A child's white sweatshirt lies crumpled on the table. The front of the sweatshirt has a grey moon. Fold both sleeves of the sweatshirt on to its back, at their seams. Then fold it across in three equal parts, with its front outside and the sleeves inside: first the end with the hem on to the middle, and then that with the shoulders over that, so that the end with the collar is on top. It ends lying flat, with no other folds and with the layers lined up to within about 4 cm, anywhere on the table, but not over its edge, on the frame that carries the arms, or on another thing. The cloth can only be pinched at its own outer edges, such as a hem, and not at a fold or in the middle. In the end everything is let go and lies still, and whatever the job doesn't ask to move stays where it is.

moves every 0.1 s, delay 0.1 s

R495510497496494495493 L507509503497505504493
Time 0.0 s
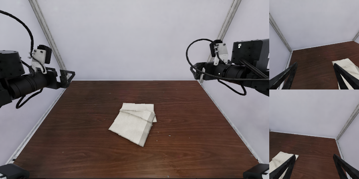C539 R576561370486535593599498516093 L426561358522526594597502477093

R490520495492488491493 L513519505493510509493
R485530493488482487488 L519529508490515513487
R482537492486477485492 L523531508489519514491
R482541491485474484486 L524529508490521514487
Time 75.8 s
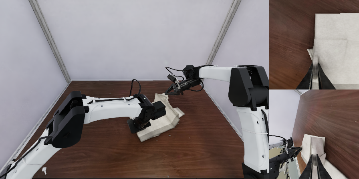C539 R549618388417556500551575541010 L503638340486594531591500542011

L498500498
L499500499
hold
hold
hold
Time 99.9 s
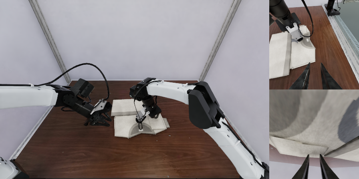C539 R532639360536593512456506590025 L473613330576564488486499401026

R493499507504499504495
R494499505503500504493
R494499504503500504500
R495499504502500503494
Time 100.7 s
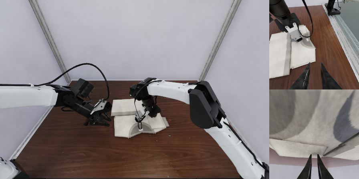C539 R531639361533593515455502589013 L473613331576564488486499401026

R498500501500500501489
R498500501
R498501500
hold
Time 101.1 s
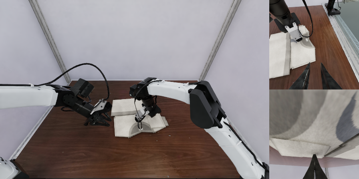C539 R531638361533593515455502589000 L473613331576564488486499401026

R498501500
hold
hold
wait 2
R497492501502504502514 L494492503498497503500
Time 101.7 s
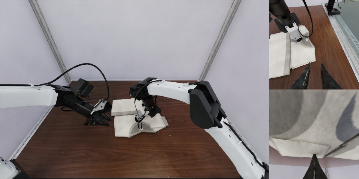C539 R531638361533593515455502589000 L473613331576564488486499401026

R496484501504509504506 L488484506496494505500
R496481502508517507505 L486482509494491508500
R500479501511524507500 L489478511493488509500
R503476501513530508500 L492480510493486510500
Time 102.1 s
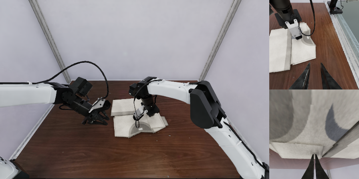C539 R528638362528595515462497592003 L470612333573567490491494401026

R505473501515533509500 L492484509491485511500
R506472502515535511505 L492486511491484511500
R506473503516536511505 L494487513492483511500
R506475504515537512506 L494491516491480512500
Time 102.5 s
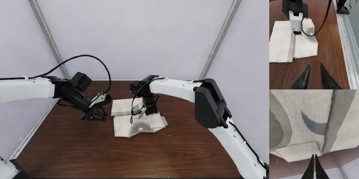C539 R527635363522596518489484598005 L468610336568573494505487401026

R508478506514538512500 L495496517490478513500
R509479507513539513500 L496500519489476514500
R510479509513539513500 L497502520490474515500
R510479510513539514505 L498503521490471516500
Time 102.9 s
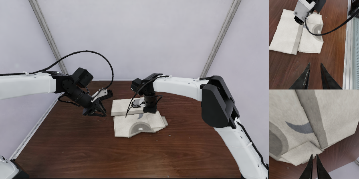C539 R526632364516596522524475594009 L466610342560580501527481406026

R510480510513538514505 L499504522491469516500
R509481510512537514505 L501506523492466516500
R509482511512536514500 L501508523493464515500
R509483512511535515500 L501509524495463515500
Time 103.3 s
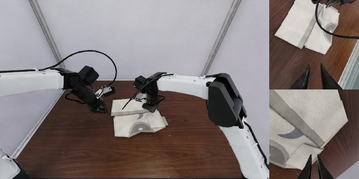C539 R526630366510596526556472578014 L465613348547588508555478419026

R510484511510534514500 L501509524497462514500
R509484512510532514500 L502508525499462513500
R508485512510531514500 L502509525501461512500
R509486511509529514505 L502508524503462510500
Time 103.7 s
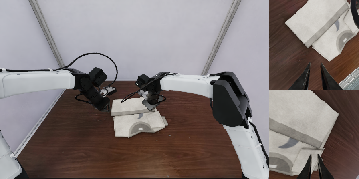C539 R526629369505595530579478557015 L465619354530594516581484443026

R509487510508528513505 L501508523505463509500
R509488511508527513505 L502508523507464508500
R508488511508527513500 L503507525510465507500
R508490509508527513500 L505507525512465506500
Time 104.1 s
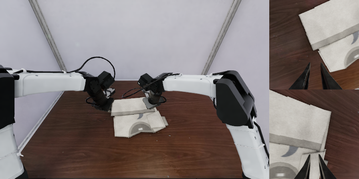C539 R526630371501594533592486537020 L464625359513597522596493473026

R508491509508528514500 L505507525513466505500
R508489508507522510500 L505500520512474503500
R508487507506515507500 L505493517511483501500
R508485507505510503500 L505487513509491500500
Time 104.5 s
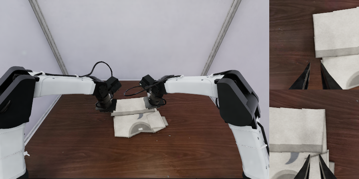C539 R526631372497593536598496518021 L464631362500596529600501500026

R509486504504507501500 L506485511508495499500
R511486503504506500500 L507486509507497499500
R511486503504505500500 L507486508506498499500
R510487503503504499500 L507487507505499500500
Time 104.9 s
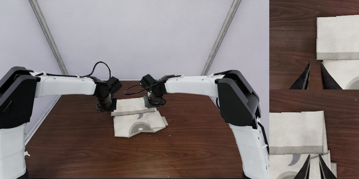C539 R526630373496593538599499513021 L464631364497595532600501506026

R509491503503503498500 L505490505504500500500
R506497502502501498500 L502495502
R504502500 L498500499
R502503499 L498501498
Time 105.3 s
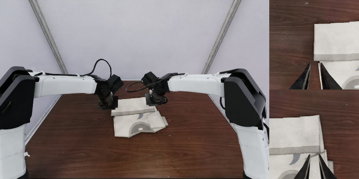C539 R528627374497591541599499510021 L466628366498593536600500506026

R501502499 L498501498
L498501498
L499501498
L499501498
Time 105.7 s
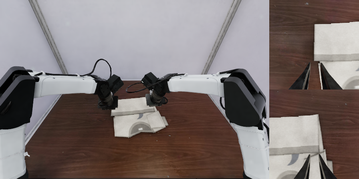C539 R528628374498591541599498510021 L466628366497593536600500506026

L498501498
L499501498
L499501498
L499501498
R503513504 L499514502
R507526509 L499527506
R508531508 L499532507
R505530508 L501534506
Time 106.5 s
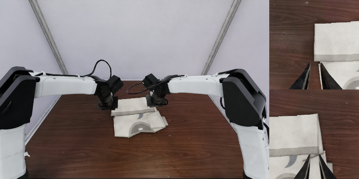C539 R530630374498591541599498510021 L466629366498593536600500506026

R499525505 L501528505499501500492
R495522502 L501519504499501500492
R496521499497499499493 L501513504500501499491
R498522497496499498493 L500512504499501500495
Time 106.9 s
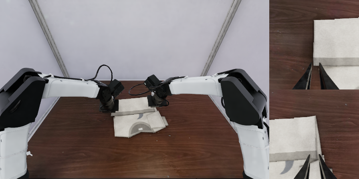C539 R531632377496590544600500509020 L466635366497593536600500506018

R499523496495499498492 L499512503499501500494
R499524496495499498500 L499512502
R497524496495499498500 L497513502
R496522496496499498500 L495514501
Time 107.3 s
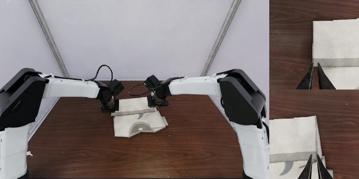C539 R531634377497590543600499509012 L466635367498593537600500506011

R494514498 L494512501
R493506500 L495509502
R493502501 L497506502
R494502501 L497506501
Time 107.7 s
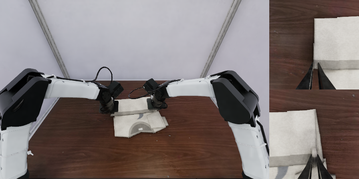C539 R531638376499591541599497510012 L465638367498593536600500505011

R494502500 L498505500
R494501500 L498504501
R494501500 L498504501
R494501500500500501488 L498504501499500500488
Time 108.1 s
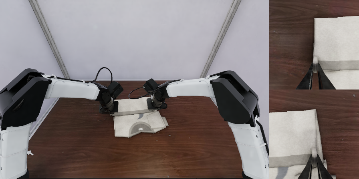C539 R531639376499591541599497510012 L465638367498593537600500505011

R494501500500500501488 L498504500499500500488
R495499501500500501491 L499503500499500500491
R495498501500500501491 L499502499499500500491
R495498501500500501491 L500501499500500500491
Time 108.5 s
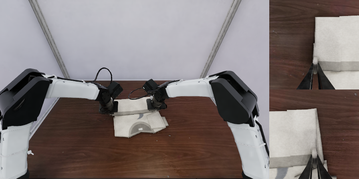C539 R531639376499591540599497510010 L465639367498593536600500505010

R497499500
hold
hold
hold
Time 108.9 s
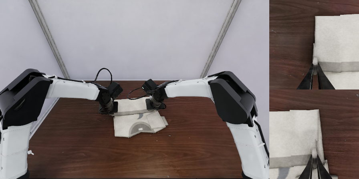C539 R530639376498591541599497510010 L465639367498593535600500505010

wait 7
R502499500
hold
R501499500500500500514 L500499500500500500514
R501499500500500500506 L500499501500500500506
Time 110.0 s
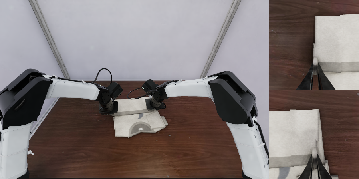C539 R529639376498591540599498510010 L465639367498593536600500505010

R501500500500500500505 L500500501500500500505
R500501500
L500501501
R500502500 L500502501
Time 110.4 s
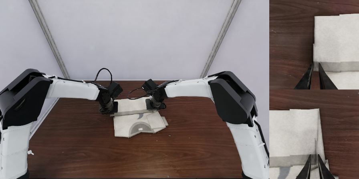C539 R529639376498592540599498510016 L465639367498593536600500505016

R501502501501500500494 L500502501500500500494
R501502501501500500494 L500502501500500500494
R501502501501500500486 L500502501500500500486
R501502501501500500488 L500502500500500500488
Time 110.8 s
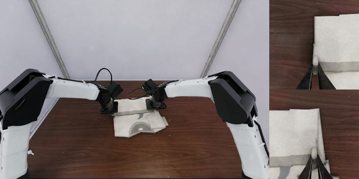C539 R529639376498592540599498510012 L465639367498593536600500505011

R501502501501500500490 L500502500500500500489
R501502501501500500490 L500502500500500500489
R501502500500500500490 L500502500500500501489
R501503500 L500502500
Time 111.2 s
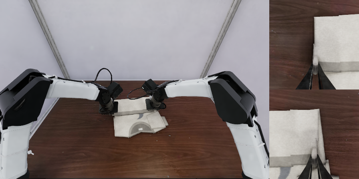C539 R529639376497592540599499510011 L465639367498593536600500505011

R501502499 L500502500
R501503499
R501502499
R501502498
